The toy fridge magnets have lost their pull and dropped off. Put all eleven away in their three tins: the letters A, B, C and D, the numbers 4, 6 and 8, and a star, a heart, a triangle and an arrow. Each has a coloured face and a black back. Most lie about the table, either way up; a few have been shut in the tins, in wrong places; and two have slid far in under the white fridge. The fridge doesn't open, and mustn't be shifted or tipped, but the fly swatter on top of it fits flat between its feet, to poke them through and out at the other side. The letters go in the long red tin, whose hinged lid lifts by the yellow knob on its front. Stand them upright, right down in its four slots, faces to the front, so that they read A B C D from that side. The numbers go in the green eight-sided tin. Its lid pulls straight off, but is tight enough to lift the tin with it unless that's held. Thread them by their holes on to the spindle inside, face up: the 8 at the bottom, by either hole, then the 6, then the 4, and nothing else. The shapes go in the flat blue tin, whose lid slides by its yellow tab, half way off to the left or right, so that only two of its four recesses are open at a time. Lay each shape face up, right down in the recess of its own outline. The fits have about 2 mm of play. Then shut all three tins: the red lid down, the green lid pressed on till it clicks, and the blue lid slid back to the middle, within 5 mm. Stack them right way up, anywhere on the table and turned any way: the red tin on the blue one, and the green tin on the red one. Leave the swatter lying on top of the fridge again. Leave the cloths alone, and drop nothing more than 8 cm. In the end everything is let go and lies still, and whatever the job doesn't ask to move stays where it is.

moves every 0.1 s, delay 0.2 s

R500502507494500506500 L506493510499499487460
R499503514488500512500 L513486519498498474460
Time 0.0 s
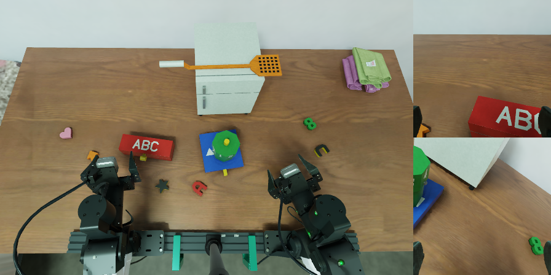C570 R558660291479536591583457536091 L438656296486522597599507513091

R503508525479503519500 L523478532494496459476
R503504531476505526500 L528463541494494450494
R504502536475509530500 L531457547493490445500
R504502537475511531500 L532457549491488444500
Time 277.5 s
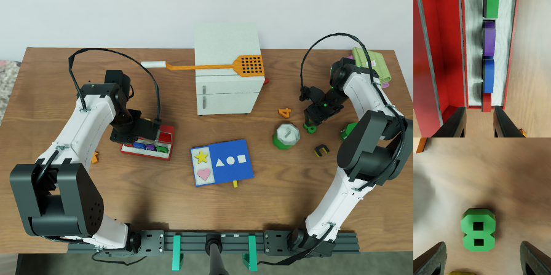C570 R601690336501600496586501551055 L446674316500600499483499401022

R498493500
R499496500
hold
hold
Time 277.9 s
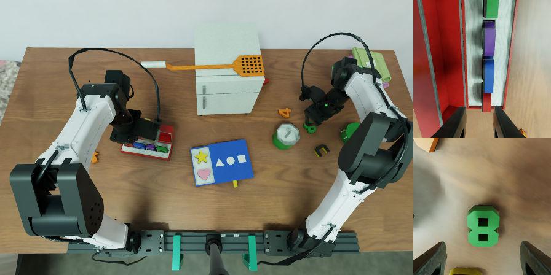C570 R600688336500600498585501552055 L446674316500600499483499401022

hold
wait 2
R500510499499501500500
R500520497498501499500
R500527496
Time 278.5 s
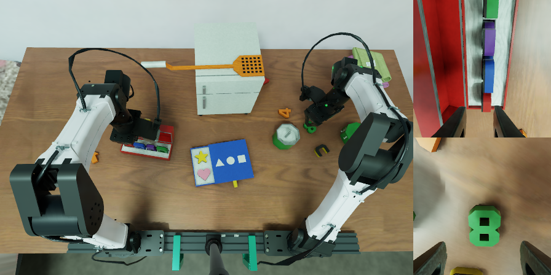C570 R600689336500600499585501552055 L446674316500600499483499401022

R499531495497501500500
R500529497
R500527497497501500500
R500523497496501500500
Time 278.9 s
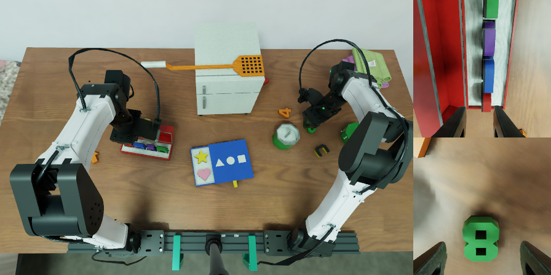C570 R600694337501600502585498552055 L446674316500600499483499401022

R499520494495501501500
R499518494495501501500
R499518494495501501500
R499518494495501501500
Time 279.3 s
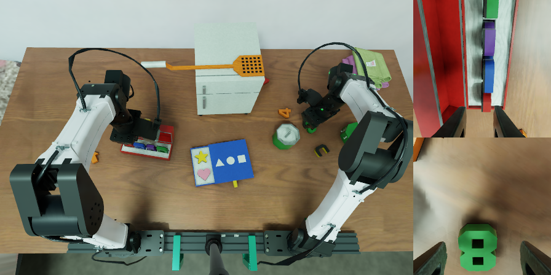C570 R600695337501600503585498552055 L446674316500600499483499401022

R499518494495501501500
R499515495496501500500
R500508497
R500503499
hold
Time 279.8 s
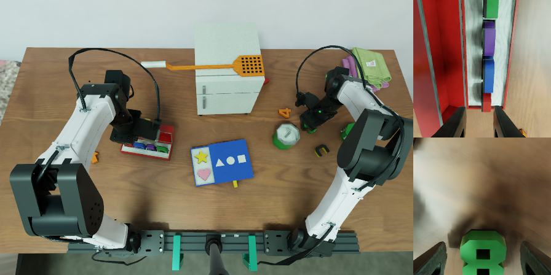C570 R600699336500600499585501552055 L446674316500600499483499401022

hold
hold
hold
R500501500499500500469 L517498493503498500514
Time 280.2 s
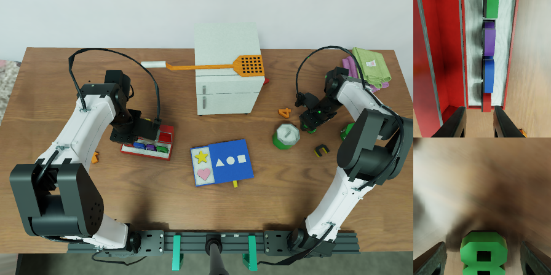C570 R600699336500600499586501551055 L446674316500600499483499401022

R501500500499500500469 L534495486506496500514
R501497502500500500486 L532502489506498500507
R501495505502499500494 L518511497505499500500
R502486505502499499494 L504514500
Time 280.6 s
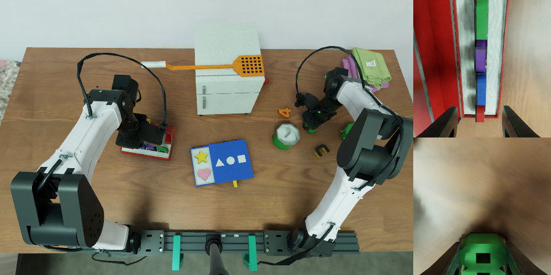C570 R600699336500600499586501551031 L454673313501600504482504402035

R501477504502499500494 L500510499
R501463505502499499504 L501505501
R501450509504500499500 L501504501
R492438506506503498500 L501504501
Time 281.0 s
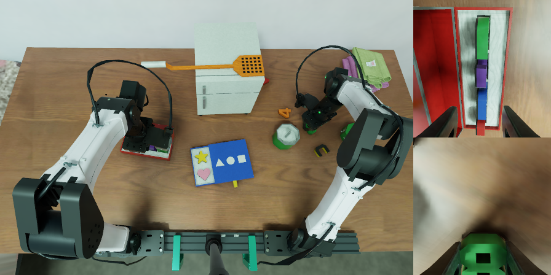C570 R599697334499600495586504551031 L454676312501600505483506402035

R482429501507506498500 L501504501
R462427492508510497500 L501503501
R445431489510513497500 L500503500
R439455482509513498500 L500503500
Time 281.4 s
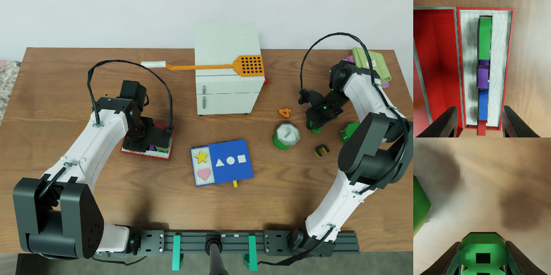C570 R595683331499600492589504546031 L454676313501600506483506402035

R442480475505513499500 L500503500
R464500482502508500500 L500503500
R482508492502503500500
R494501499504501501500
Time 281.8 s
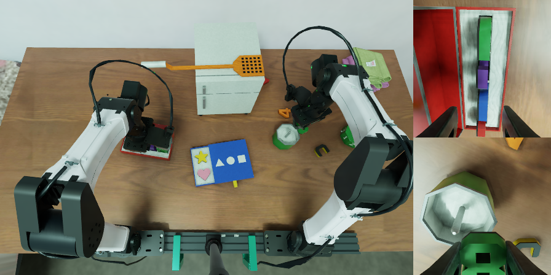C570 R577676324501600496592500539031 L454677313500600505483505402035

R496494499503500501500
R496490500504500501500
R496489501504499500500
R496488501504499500500
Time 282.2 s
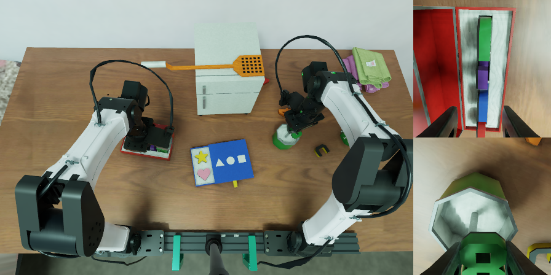C570 R577679323501600496593500537031 L454677313500600505483505402035

R496487502504499500500
R496489501503499501500
R497492501
R498496500
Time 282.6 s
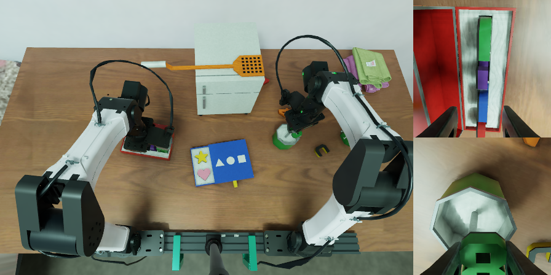C570 R576677324502600498593499537031 L454677313500600505483505402035

R498498501
R498498501
R499498501
R500498502
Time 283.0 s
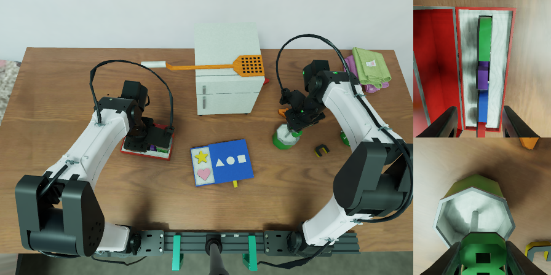C570 R576676324501600499593499537031 L454677313500600505483505402035

R500498502
R500498502
R500498502
R500498502
R500499502
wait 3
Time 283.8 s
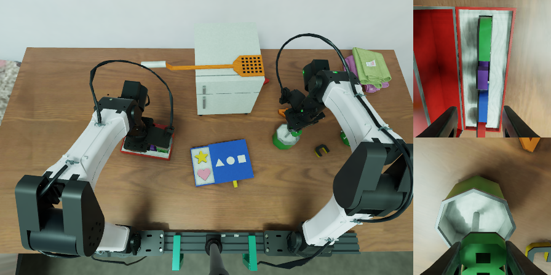C570 R576676324501600500593499537031 L454677313500600505483505402035

R499502497
R498505494
R497507491
R496511487498500501500
R496511489497500501500
R497510491497500501500
R498508493
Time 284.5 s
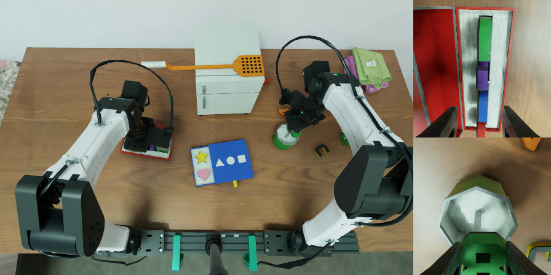C570 R575676323501600500593499538032 L454677313500600505483505402035

R498508493
R498508493
R498508493
R499506495
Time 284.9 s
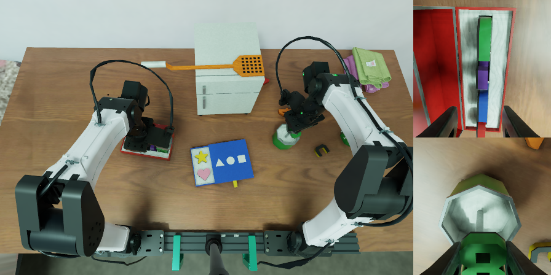C570 R575677322500600499593500538032 L454677313500600505483505402035

R499503497
R500502499
hold
hold
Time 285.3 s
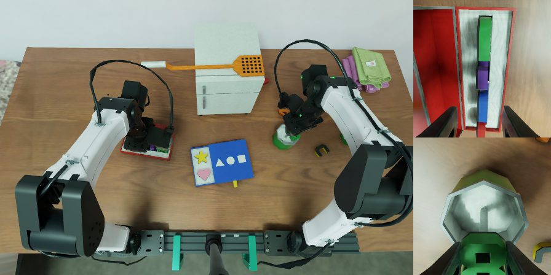C570 R575678321500600498593501538032 L454677313500600505483505402035

hold
R500500500
R500500501
R500501501500501500490
R500502501500501500504
R500504501
R500506500498500500500
R500507499
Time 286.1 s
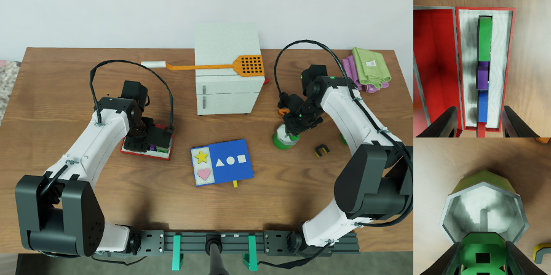C570 R575678322500600499593500538032 L454677313500600505483505402035

R500509499497500500500
R500510499497500500500
R500511499496500500500
R500513498496500500500
R500515498496500500500
R500518498497500500500
R500520498497500500500
R500519497496500500490
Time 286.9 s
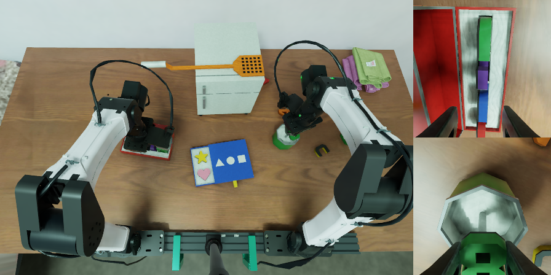C570 R575680322500600500593500538032 L454677313500600505483505402035

R500519498496501500504
R500519498496501500500
R500519497497501500500
R500519497497500500500
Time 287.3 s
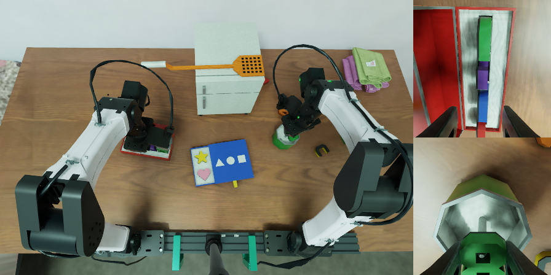C570 R575683322500600500593500537032 L454677313500600505483505402035

R500519497496500500500
R500518497496500500500
R500519497496500500500
R500519497497500500500
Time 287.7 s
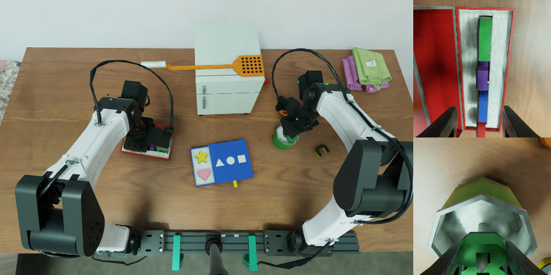C570 R575685322500600501593500537032 L454677313500600505483505402035

R500519497497500500500
R500519497496500500500
R500518496496500499500
R500516496496500499500
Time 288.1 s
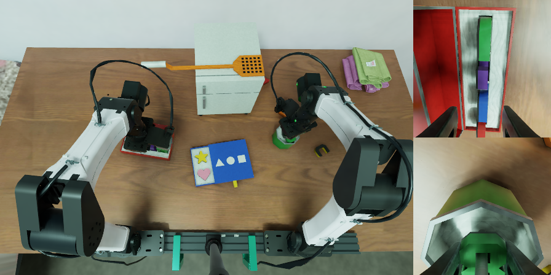C570 R575688323500600501593500537032 L454677313500600505483505402035

R500513496496501499500
R501512497496501499500
R501512497496501499500
R501512497496500499500
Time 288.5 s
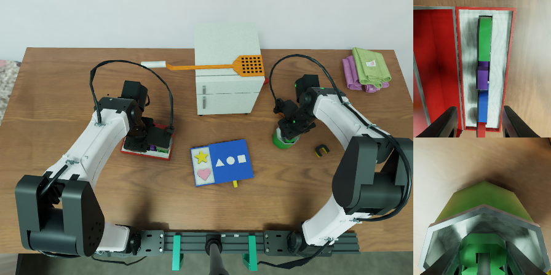C570 R574689322500600501593500537031 L454677313500600505483505402035

R502511497497500499500
R502508498
R501504498
R501503498
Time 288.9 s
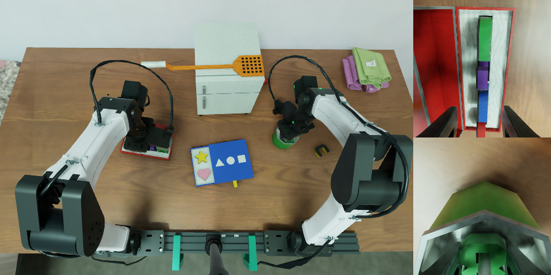C570 R574691322500600499593500537031 L454677313500600505483505402035

R501502499
R500502499
R500502499
R500502499
R500502499
R500502499
R500502499
R500502499
R500502499
R500502499
R500502499499500500514 L500505500499499506500
R500502499499500501511 L499510499498497512500
R500498501500500500505 L500517499498498514500
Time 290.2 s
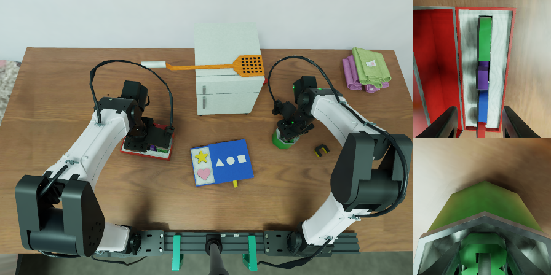C570 R574692322500600499593500537036 L455677313500600505483505402035

R501496502501500500500 L499520501499497513500
R501487502 L497522500500497509500
R501478502 L496523500500498505500
R501465504 L496518500501498503500
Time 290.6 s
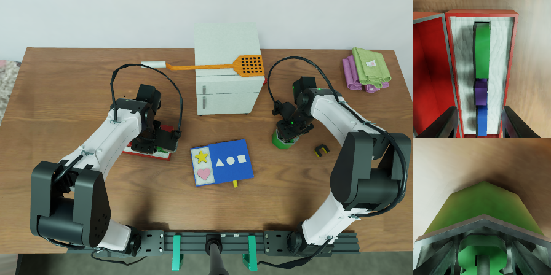C570 R574692322501600499593500537042 L456684313489599503482501402035

R500452509504500501500 L497514501
R500442514507500501500 L497507501
R501436516509500500500 L497503500
R501440515510500500500 L498500500
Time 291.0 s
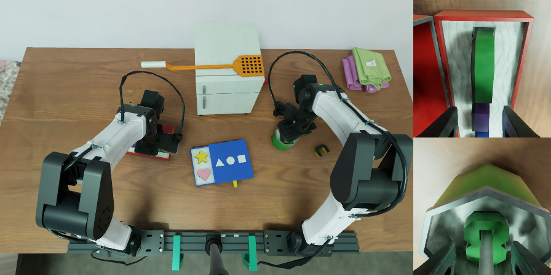C570 R574686319500599490593503537042 L456689313488599503483501402035

R501446513510500500500 L498500500
R501460511509500500500 L498500501
R501469510509500500500 L498500501
R501474509509500500500
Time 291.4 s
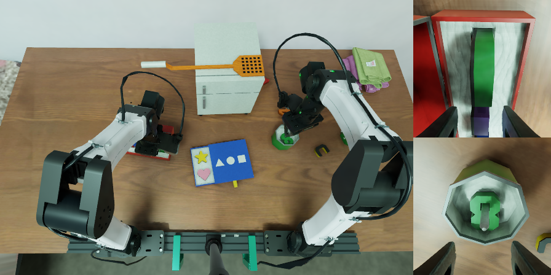C570 R574675320500600491593503537042 L456689313488599503483501401035

R501474508509500500500
R501474508508500501500
R501474508508500501500
R501478507508500500500
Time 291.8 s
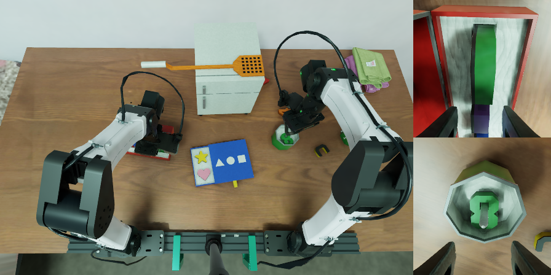C570 R574674320500600492593503537042 L455689313487599503484501401035

R501487504505500500500
R501495501
hold
hold
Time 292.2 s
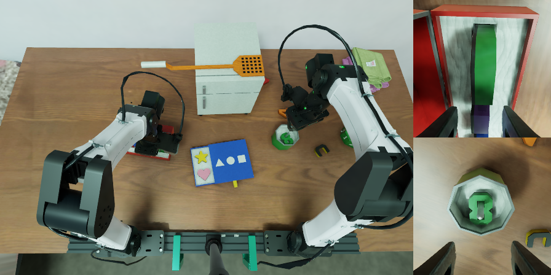C570 R574668322501600499593500538042 L455689313486599503484501401035

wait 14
R478497486510492500512 L500500500501500500472
R457493471520484499512 L500500500500500500472
R438485454527477501506 L500498500501500500487
R433479451530475502500 L500497501
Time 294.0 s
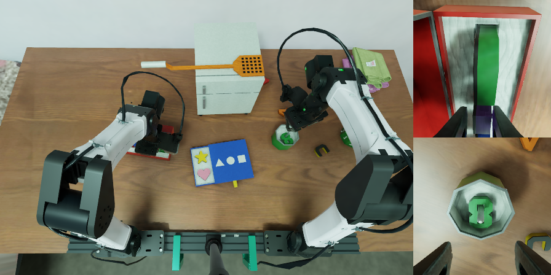C570 R566668318500599513588494546053 L456689314487599504484502401012

R437484452529476506500 L500490501
R438491451527478508500 L500484501
R440493452525480512500 L500474503
R440492452524481515500 L501466505503500499490
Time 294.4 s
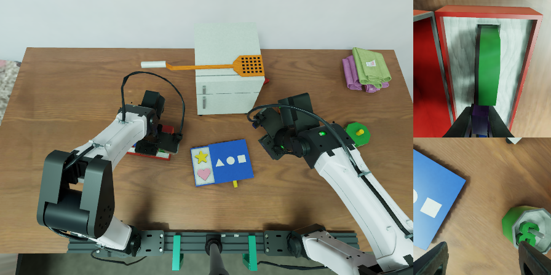C570 R541660304481586547571479568053 L455688313486599502484500401012

R446496459520483516500 L501460507505500499490
R451501465516485515500 L501458507505500499490
R470512483508493508500 L501457508506500499490
R486520497502499502500 L502457508506500499490
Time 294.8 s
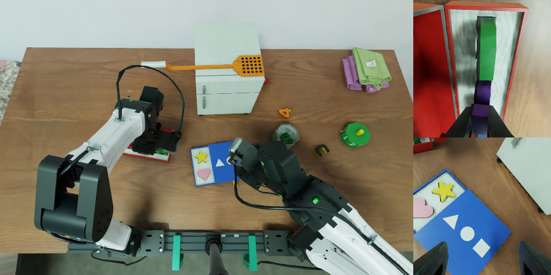C570 R521655293454566559558472577053 L455681312486599500484498401012

R498519503499503499500 L502461508506500498490
R501516500498502499500 L502466508506500498490
R503511498 L516475503503492490490
R503509497 L529481499501485482490
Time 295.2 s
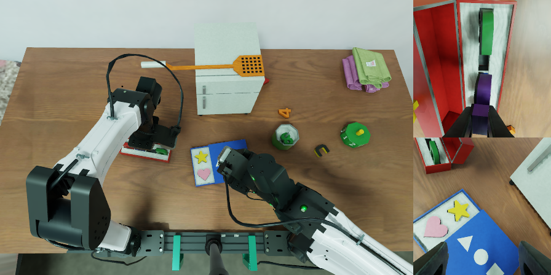C570 R517657293450564559556471578053 L455672312486599500484498401012

R503510497 L549483494495475472490
R503510497 L564483490490468465490
R502507498 L572483489484464462490
R501502499 L575485487478462461490
